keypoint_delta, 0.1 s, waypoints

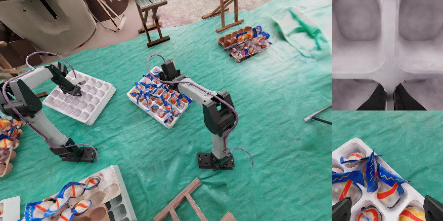R 3 636 515, -11 64 76, 99 0 14, 73. L -630 736 433, -1 100 -1, 92 0 -39, 6. Camera 788, -2 92 38, 100 2 0

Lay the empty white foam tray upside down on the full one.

R499500500485500498519500502 L499495499497500504508500499
